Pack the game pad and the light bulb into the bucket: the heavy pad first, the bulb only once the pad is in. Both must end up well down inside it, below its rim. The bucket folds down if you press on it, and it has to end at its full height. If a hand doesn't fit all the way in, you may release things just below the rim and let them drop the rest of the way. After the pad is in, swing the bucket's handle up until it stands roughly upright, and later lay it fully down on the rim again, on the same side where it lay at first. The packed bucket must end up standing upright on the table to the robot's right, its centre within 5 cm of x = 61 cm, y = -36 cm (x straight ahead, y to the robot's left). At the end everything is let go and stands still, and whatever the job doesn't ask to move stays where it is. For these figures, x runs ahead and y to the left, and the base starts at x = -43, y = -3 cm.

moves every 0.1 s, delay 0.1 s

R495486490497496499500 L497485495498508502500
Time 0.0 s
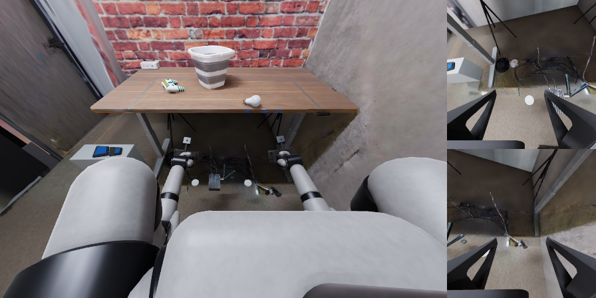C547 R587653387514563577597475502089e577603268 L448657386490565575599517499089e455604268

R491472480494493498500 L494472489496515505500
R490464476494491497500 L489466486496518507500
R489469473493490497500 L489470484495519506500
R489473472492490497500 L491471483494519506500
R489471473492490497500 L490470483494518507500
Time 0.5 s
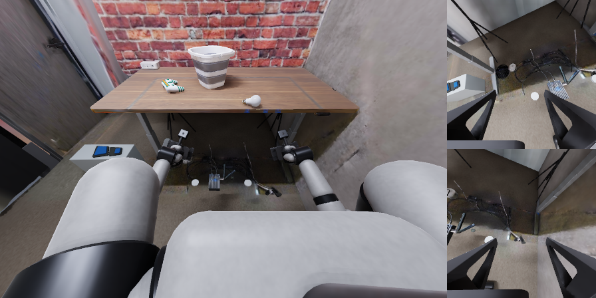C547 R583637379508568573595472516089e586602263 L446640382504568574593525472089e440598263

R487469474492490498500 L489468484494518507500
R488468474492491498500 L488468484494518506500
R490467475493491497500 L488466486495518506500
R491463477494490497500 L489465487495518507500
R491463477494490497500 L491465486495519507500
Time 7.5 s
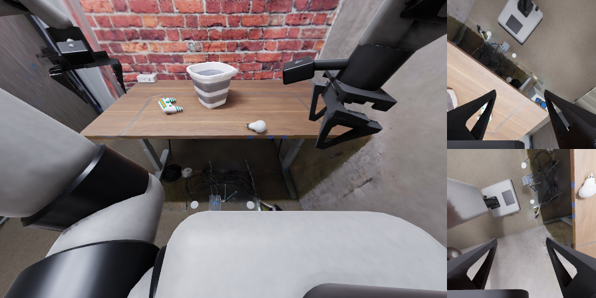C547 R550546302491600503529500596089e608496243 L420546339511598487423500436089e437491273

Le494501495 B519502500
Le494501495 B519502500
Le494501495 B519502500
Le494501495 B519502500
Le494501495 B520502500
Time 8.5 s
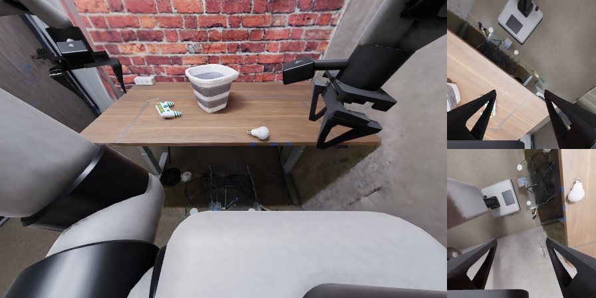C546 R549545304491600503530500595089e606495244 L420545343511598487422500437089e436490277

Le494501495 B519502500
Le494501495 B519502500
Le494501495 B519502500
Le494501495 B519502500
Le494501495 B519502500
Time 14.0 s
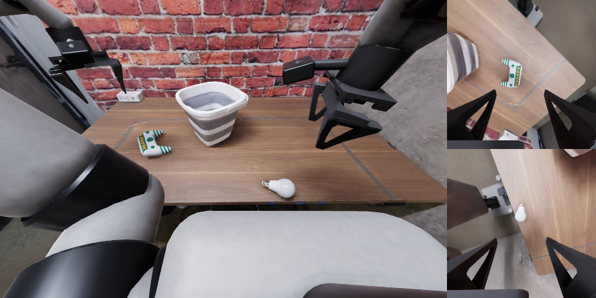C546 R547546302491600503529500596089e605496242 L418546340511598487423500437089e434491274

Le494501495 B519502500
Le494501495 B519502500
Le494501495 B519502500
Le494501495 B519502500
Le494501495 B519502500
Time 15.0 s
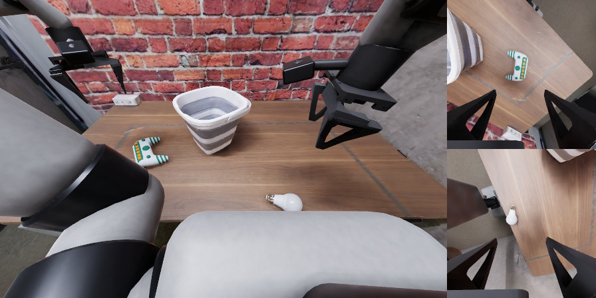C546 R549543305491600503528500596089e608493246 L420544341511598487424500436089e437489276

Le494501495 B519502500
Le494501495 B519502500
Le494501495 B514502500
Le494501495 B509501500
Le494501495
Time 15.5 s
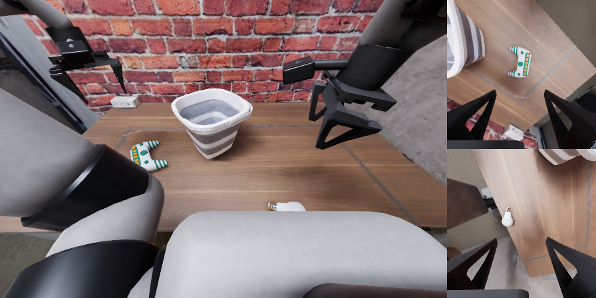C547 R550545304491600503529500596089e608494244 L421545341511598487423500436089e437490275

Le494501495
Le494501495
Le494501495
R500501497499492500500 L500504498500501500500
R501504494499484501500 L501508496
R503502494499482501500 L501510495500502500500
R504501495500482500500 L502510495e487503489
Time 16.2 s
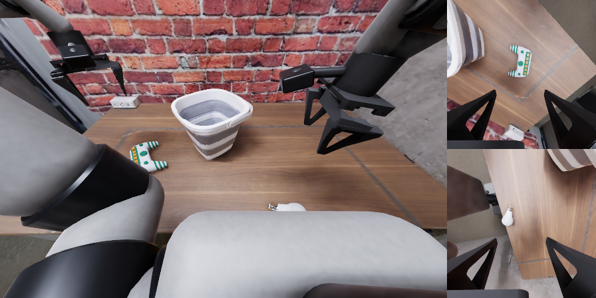C546 R546545304490599499513502599089e605494242 L417546342511599487423500436089e434488276

R504503493499481500500 L502509495500503500500e484504487
R504502493499482501500 L503508497502502498500
R504502494499482501500 L502507497502502499500
R504504493498482501500 L503507498
R505506493498482501500 L503508498501502500500
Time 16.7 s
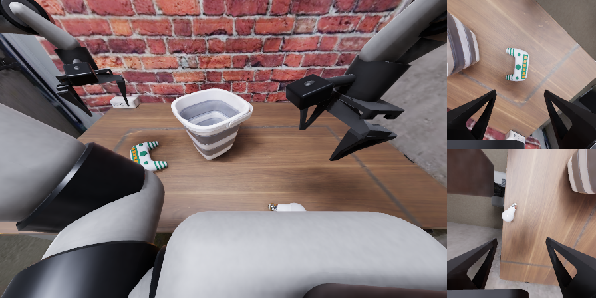C546 R547547301489599495477502597089e606496232 L417552338510598485420500440089e430490273

R505506493498482501500 L503508497
R505505493498482500500 L503508497501502499500
R504506493497482500500 L503507498
R505506494497482500500 L503508498501502500500
R506506494498483500500e496501496 L503507498501502500500
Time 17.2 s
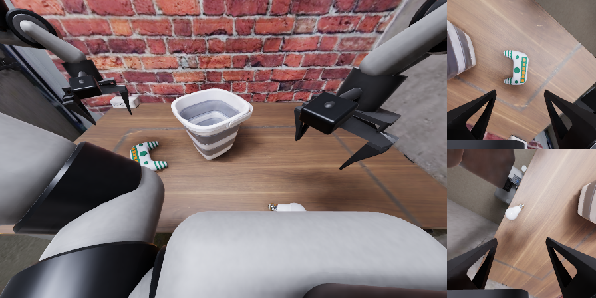C546 R547550297491599489444504583089e606498229 L418558336510598485418499442089e426491270

R506506494498483500500e495500497 L503507499502502499500
R504499497501481499500 L503508499e488507491
R502499496501479499500 L503509499501502499500
R504504495499481500500 L503508499
R505506495498481500500 L501509499
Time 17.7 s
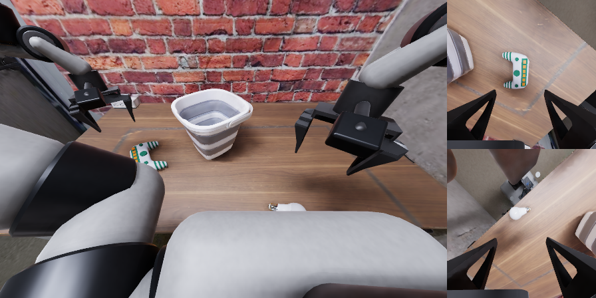C546 R548553294493598483420505560089e605498229 L418563334510598485416500445089e422495267

R505506495498481500500 L502510499501501500500
R505506494498481500500 L502509501
R505506494498481499500 L502509502
R505506495498481499500e496495511 L502509502
R504506495498481500500e495494511 L502510502e491510496
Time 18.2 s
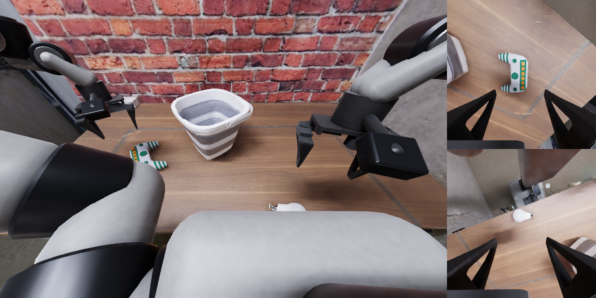C546 R549556290498598478404504529089e606498234 L418569333509598484416500446089e419498266

R503503496500481500500 L502510502e491511496
R501501496500480500500 L501509502
R503505495499481500500 L501509502
R504506496499481500500 L501509503
R504507496499481500500 L502510503
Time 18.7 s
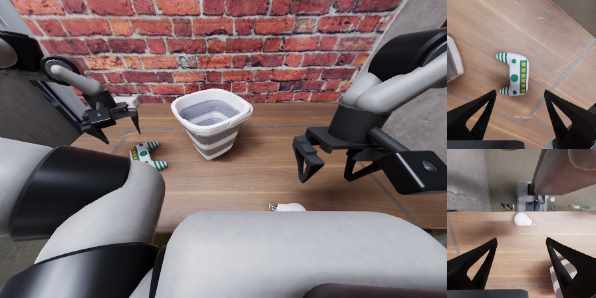C546 R550559287504597476400502494089e605496240 L418574333509598485416500446089e416502265

R504507496499480499500 L502511502
R505509496499480499500e492492514 L502513501
R504511497499480500500e490491514 L502512502
R502520498501484500500 L502511502
R500527499501488500500 L502510502
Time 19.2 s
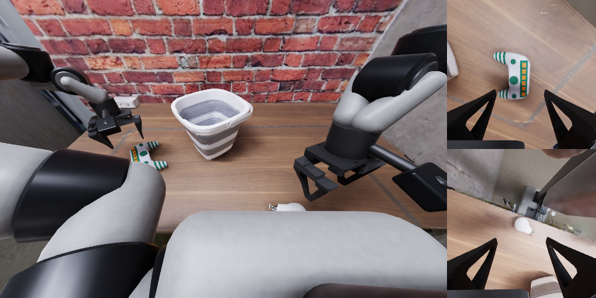C546 R552564284511597477408501461089e603495247 L419580333509598485416500446089e414506265

R500524496498492500500 L501507502
R500520498498497501500 L502505502
R499519500 L502503503
R499518499e500502507 L502503503
R499514500e499500505 L501502502
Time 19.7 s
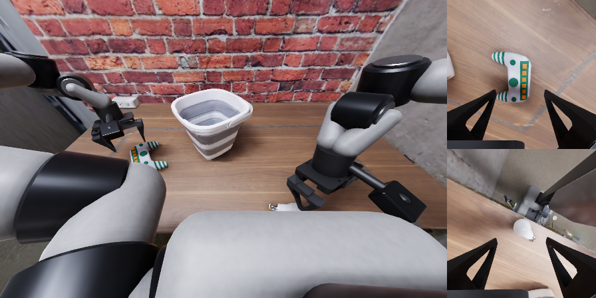C546 R552576284513596477412500452089e605498254 L419583333509598485415500447089e413508265

R500511501 L501502502
R500508502 L501502502
R500508501 L501502502
R499508500 L502502502
R499508500 L502501502
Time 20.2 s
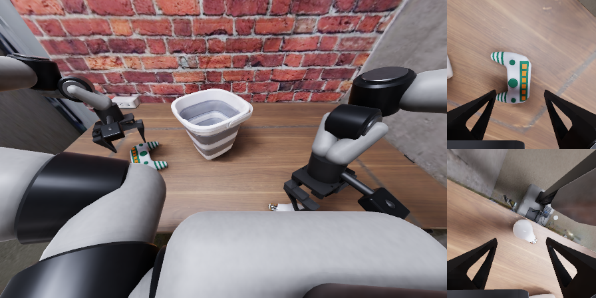C546 R552581284513596477412501453089e605499255 L418584333509598485416500447089e412508265

R499508500 L501501503
R499505500 L501501503
R498502500 L501500502
L501500502
L500499502
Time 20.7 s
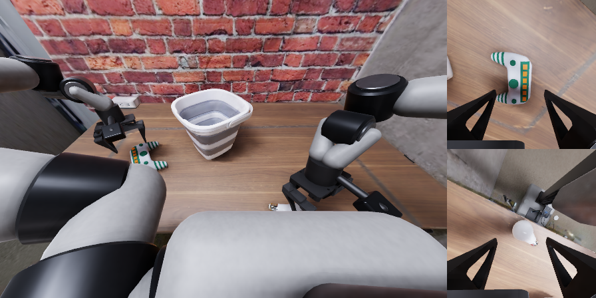C546 R552583284513596477412500453089e605500257 L419584334509598485415500447089e412509265

hold
hold
hold
hold
hold
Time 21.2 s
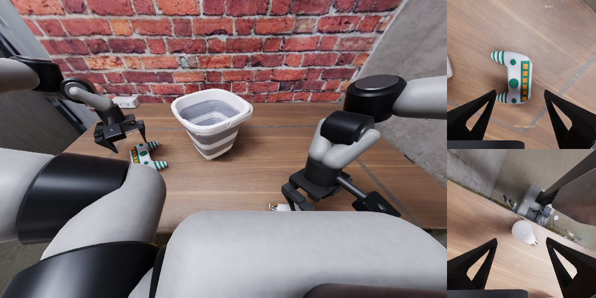C546 R552583284513596477412500453089e605500257 L419585334510598486416500446089e412510265

L500514502
L500529503
L501528499
L501530497
L501532501
L501529500
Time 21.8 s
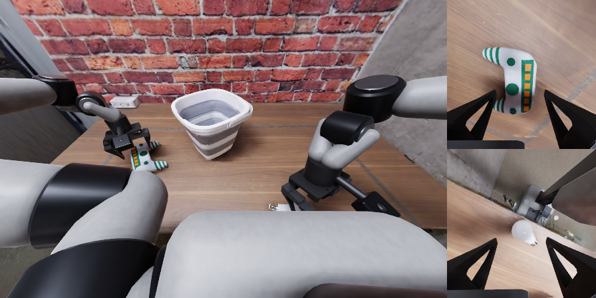C546 R552583284513596477412500453089e605500257 L419596336509599487415501447089e409517266

L499526495
L499515499
L499508501
L498504500500500500460
L498501500500500501460
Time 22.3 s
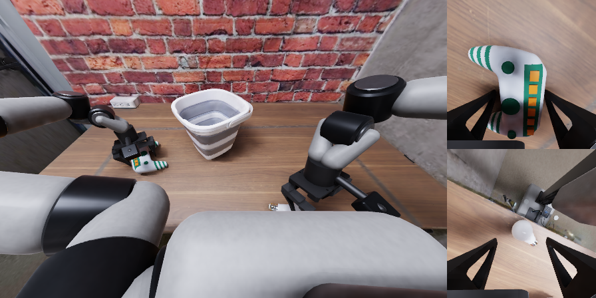C546 R552583284513596477412500453089e605500257 L420605335510598486415501447082e408524267

L499499500500500501460
L499499501500500501460
L499499501500500501460
L498499501500500500460
L499488500
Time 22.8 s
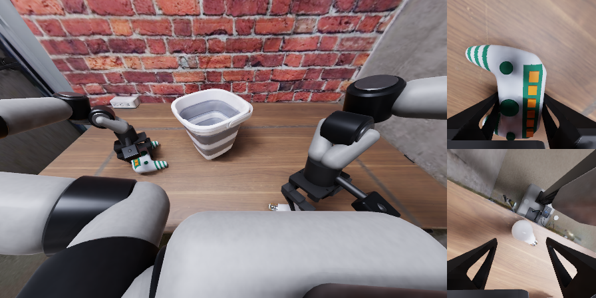C546 R552583284513596477412500453089e605500257 L419605335510599486416501447066e408524267

L500478499
L505460502
L512446507
L511440508
L510441506
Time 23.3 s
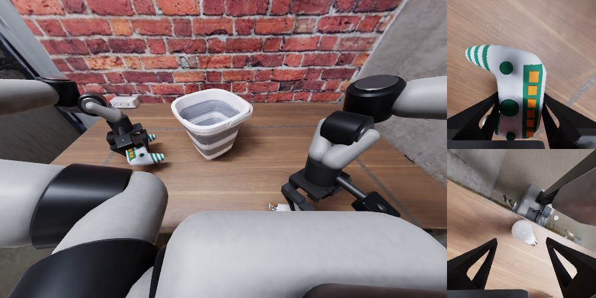C546 R552583284513596477412500453089e605500257 L421592335510598485416501446066e411515266

L510444504
L510445504
L509445505
L509445504
L509446503
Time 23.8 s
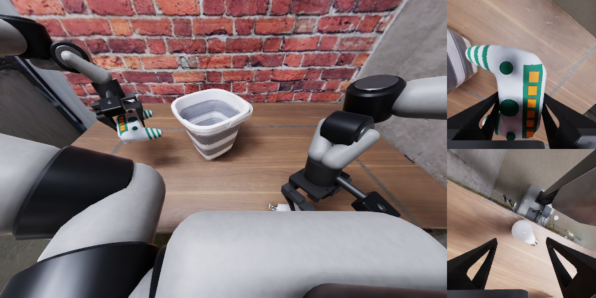C546 R552583284513596477412500453089e605500257 L426565337510598485416501446066e419498267

L509445504
L505466503e525476506
L501486501e515486504
L500498499
hold
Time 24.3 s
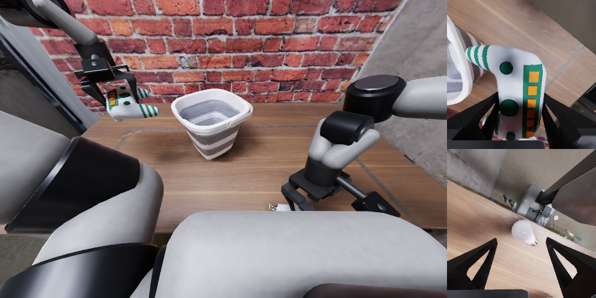C546 R552583284513596477412500453089e605500257 L429549338509599485416500446066e429488269

hold
L501498500
hold
hold
hold
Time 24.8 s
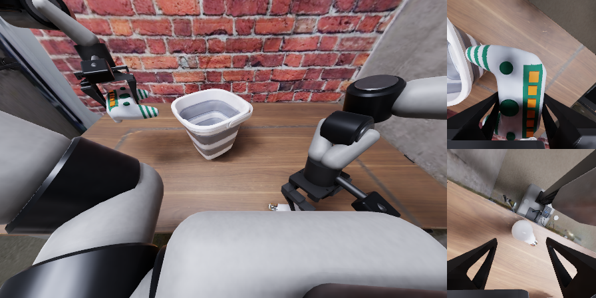C546 R552583284513596477412500453089e605500257 L429550338509598485415500447066e430488269

hold
L515499505499499500505
L529498510498499499500
L538498513498499498500
L524500508
L523501507498498499500
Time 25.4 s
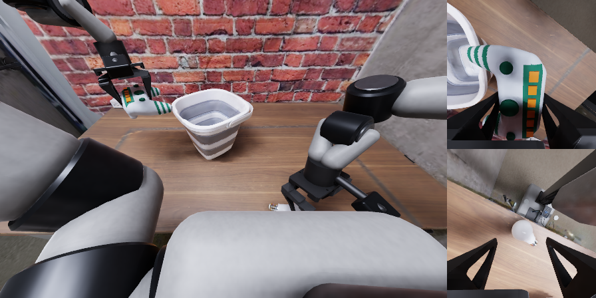C546 R552583284513596477412500453089e605500257 L439549342511598484416500446066e434486272

L531499509498498499500
L538498511497499499500
L524499507
Re496494499 L521500507498498500500
Re496494499 L528500510498498499500e502504508
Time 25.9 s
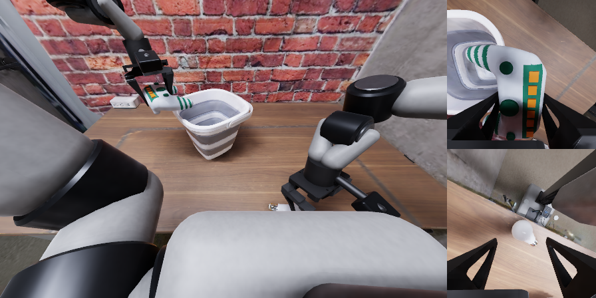C546 R551584283512596476412500453089e605500257 L452548346513597481417501445066e439484276

R502498503 L536500511497499499500e502506511
R502498502 L522500506
L519500507498498500500
L528499509497498499500
L536499511497499499500e503508513
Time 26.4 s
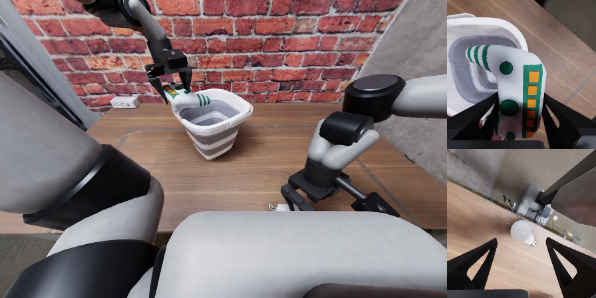C546 R551583283512596477412500453089e604499257 L466549351516596478418501443066e441486280

L522500507e495510508
R500503499500494500500 L517510505498498498500
R499506499500489500500 L519519507497497499500
R497506496499488500500 L525520508
R496510495499489501500 L517525504e492517512
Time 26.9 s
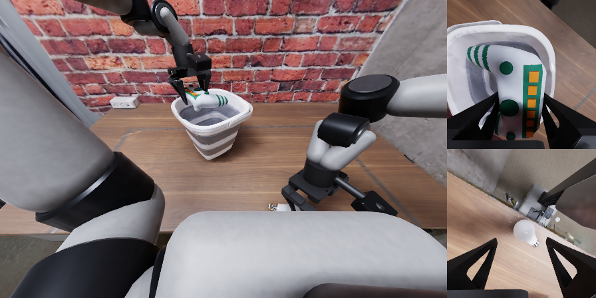C546 R552585285516597480416502446089e604499259 L479553355517595476419500442066e443490286

R498516496498489501500 L506531502500499499500e482522508
R498516495498491501500e498505516 L499531501
R497518495498495501500e498506514 L497534499
R498522497 L499534499e487521507
R497522496 L499530500e485523506
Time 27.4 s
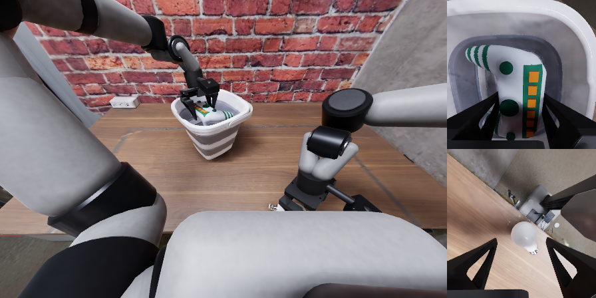C546 R552593285518597482424503435089e604503266 L482568356518595476419500442066e440497291

R497519494 L500528499
R497517496 L498529500
R497513495 L500521500
R498509495 L500515499e489518502
R498505497499500501494 L500507499500499500514e489515500
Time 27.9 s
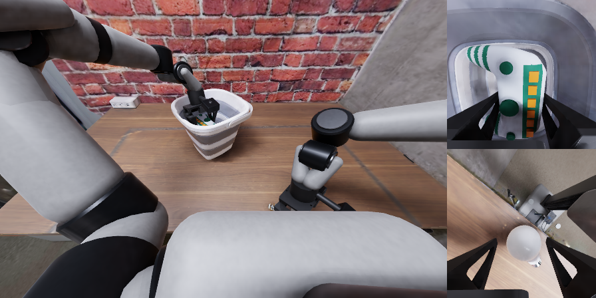C546 R552601284518597482424502435089e605508270 L482581356518595475419500441066e437505294

R498502497499500501494 L498501500499499500513
R498500497499500500489 L496500501499499501509
R498500498499500500489 L498500499
R498500497499500500489 L498501498
R498500497499500501489 L498501498
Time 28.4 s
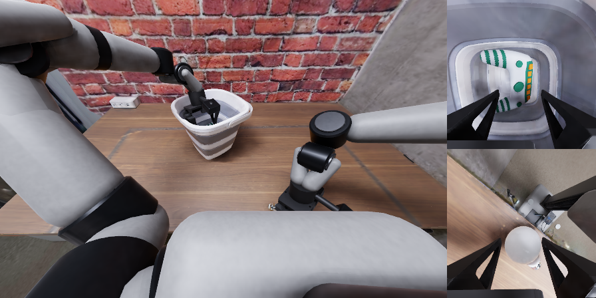C546 R552602284518597482425501434072e605508271 L482582356519595476419501441078e435508294

R499499498500500500489
R500500499500500500489
R500500499500500500489
R500499500500500500489
R500499499500500500494
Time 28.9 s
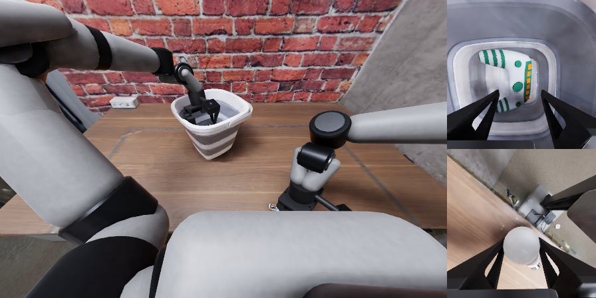C546 R552602284518597481425501434059e605509271 L482582356518595476419501441078e435508294

R500499499500500500494
R500499500500500500494 L500485499
R500499500500500500505 L500470500
L501459502
R499492500 L501457502
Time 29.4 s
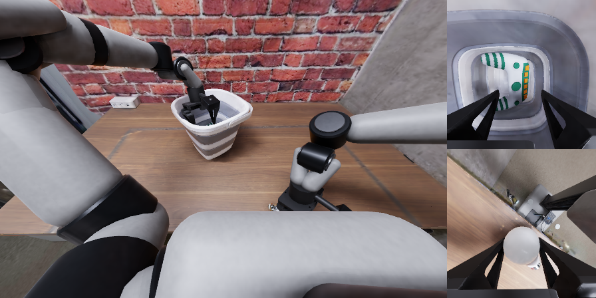C546 R552602284518597481425501434059e605508271 L482576355517595474419499441078e434506292

R499485500e495485493 L501458501
R500480502e494482491 L501459501
R496469508500507500500 L490455499502497499500
R491460512499514500500 L480452496502493499500
R493462517501514499500 L472463494501490499500
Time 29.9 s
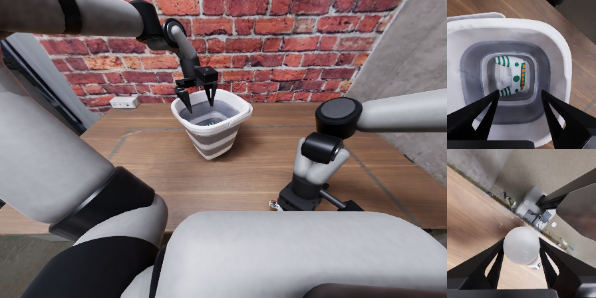C546 R549593283515596477419498441059e603502267 L479557355518595475421499439078e434500287

R494468515502512499500 L469479491501490499500
R495473512501511499500 L468488490500490499500e489485475
R494473512501511499500 L466490490501489499500e492484475
R493473513501512499500 L470485492503490499500
R493473513501512499500 L472483493504491499500
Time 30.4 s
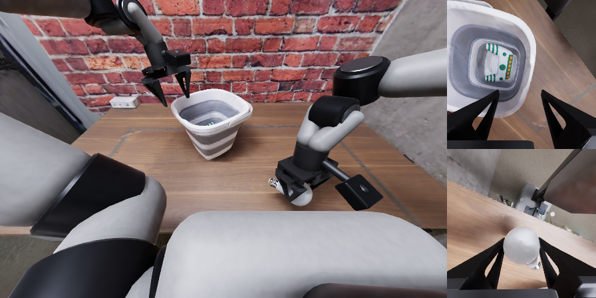C546 R545577289509596474408498460059e598493261 L462549350524595478435499424078e427495276

R494473513501512499500 L467488492502489499500
R494472512501512499500 L467491490501490499500e497488478
R493472512501512499500 L468488491501490500500e503484480
R493472512501512499500 L470485492502491501500
R493473511500512499500 L470485492503491500500
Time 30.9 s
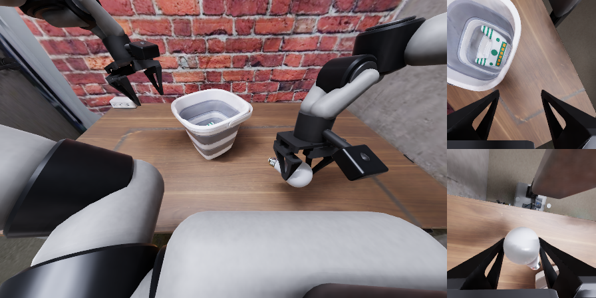C546 R540564294503596471402497482059e594488256 L445545346529594483451499413078e424492266

R494475511500511499500 L469490491501490500500
R497483508501506499500 L481493495501494500500e508488492
R498486506501505499500 L485491497502496500500e511485495
R497485506501506499500e490491493 L486491498502496500500
R497485507501506499500e488490493 L486491498502495500500
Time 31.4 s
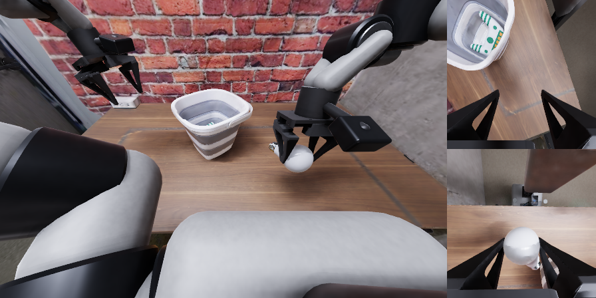C546 R538555297499595470400498497059e592486254 L433543342530594487463499407078e425488260

R496487505501504500500 L490493498502496500500
R497490504501503500500 L491493499502497500500
R499492505501503499500 L492494500e509491501
R499492504 L493495499501498500500e511490502
R499492503501502500500e490492495 L494495500501497500500
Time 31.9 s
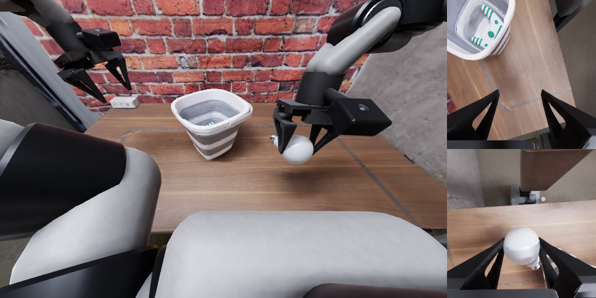C546 R536551299497595470400498504059e589483252 L427541340531595490468500405078e426486258

R499492504501503500500e488492494 L494498500
R497491504502502500500 L494497500502498499500
R496493502 L497496500e505495501
R499496502 L499497501e505495501
R499496502 L501496503
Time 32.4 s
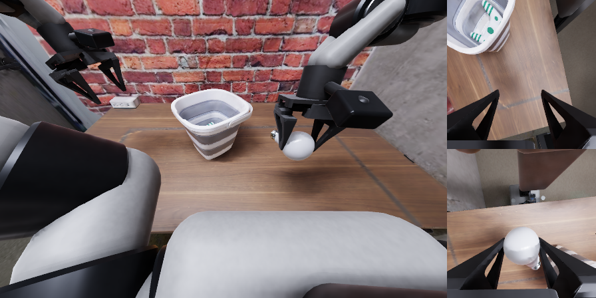C546 R536549299497595470400499507059e586482250 L425541339532594490472499404078e428485259

R499496502 L501498502
R499497501 L502498502
R499497501 L502498502
R500497501 L501498501
R500498501
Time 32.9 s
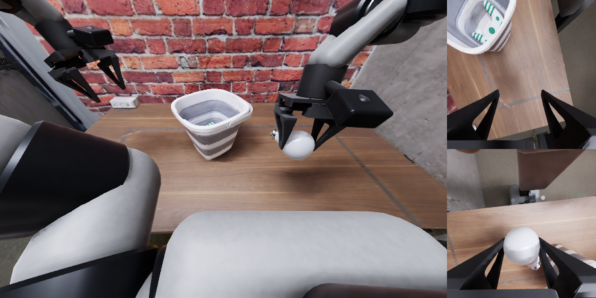C546 R536549300497595470400499507059e586481250 L425540340532594491472501404078e429484259

R499498501
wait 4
R489499510499505500500
R479499521498511501500
R474500525498512501500
R476503524497512501500
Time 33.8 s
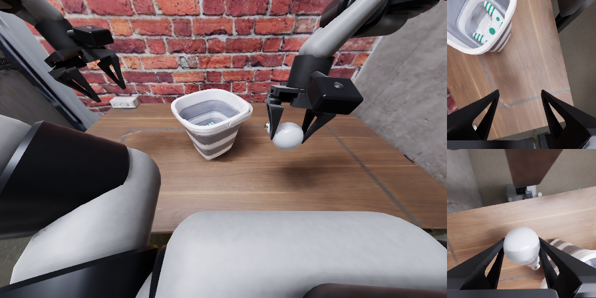C546 R531547305494596471401498517059e583480254 L425540340532594492472501404078e429484259

R474502525497512501500
R475502524497512501500
R474502524497512502500
R474502525497512502500
R475502525497512501500
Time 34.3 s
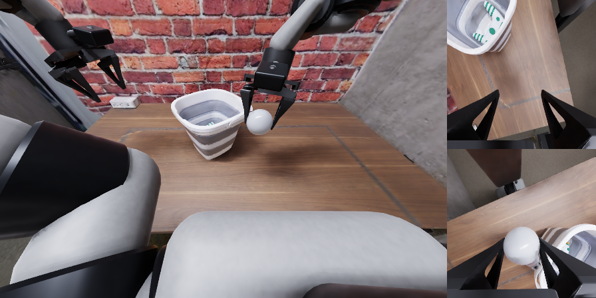C546 R518547318485594470407498538059e576480265 L425540340532594492472501404078e429484259

R475503524497512501500
R474503525498513501500
R475503524498512501500
R474502524498512501500
R474502525497512502500
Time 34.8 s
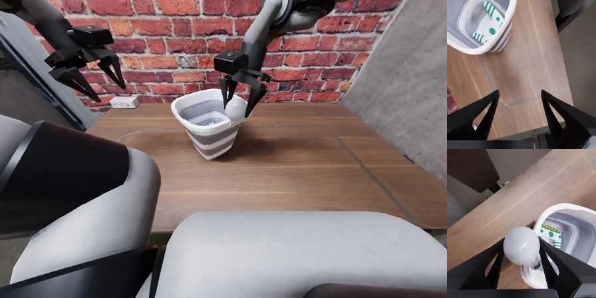C546 R506547331477593471418498557059e568481274 L425540340532594492472501404078e429484259

R475503525497512502500
R475504525497512501500
R474504525498512501500
R474503524498512501500
R475506524497512501500
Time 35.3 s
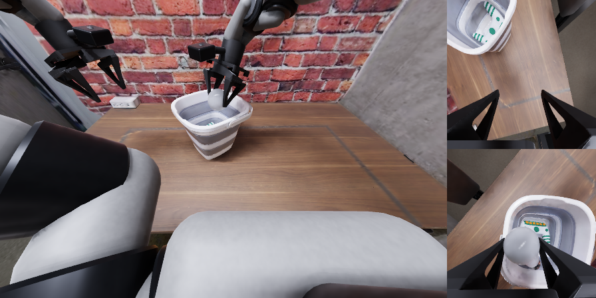C546 R493547344469592474433498574059e558484283 L425540340532594492472501404078e429484259

R474510525497512501500
R475512523498511501500
R481523516498508501500e490516518
R491518507499504501500e502512514 Le500499501
R501513502e508507509 Le500499501
